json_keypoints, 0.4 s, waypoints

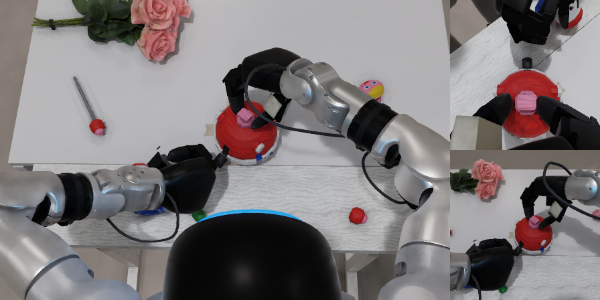R 331 6 115, -40 35 -85, 68 73 -2, 25, tips -9 61 127, -13 93 124, -48 36 55. L 271 125 51, 63 30 -71, -21 -82 -53, 35, tips 20 62 125, 19 105 130, 51 47 52. Camera -1 2 845, 35 5 -93, -1 -100 -6
{"right": {"points": [378.7, -35.8, 216.9, 315.6, -9.9, 115.8, 345.8, 22.8, 115.1], "thumb": [-9.1, 60.7, 126.7], "index": [-13.2, 93.4, 123.7], "middle": [-47.5, 36.4, 55.3]}, "left": {"points": [195.0, 89.2, 137.1, 265.3, 101.8, 36.8, 277.0, 147.3, 66.0], "thumb": [19.7, 62.0, 124.7], "index": [19.1, 104.6, 129.6], "middle": [51.4, 46.8, 52.0]}}

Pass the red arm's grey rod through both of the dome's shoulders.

{"right": {"points": [358.1, -15.6, 235.2, 314.7, -10.1, 120.5, 349.8, 28.2, 120.8], "thumb": [-9.0, 61.2, 126.5], "index": [-13.2, 93.5, 123.7]}, "left": {"points": [233.4, 140.9, 138.7, 303.3, 151.1, 36.9, 304.2, 207.6, 61.9], "thumb": [19.6, 62.3, 124.7], "index": [19.1, 104.4, 129.6]}}
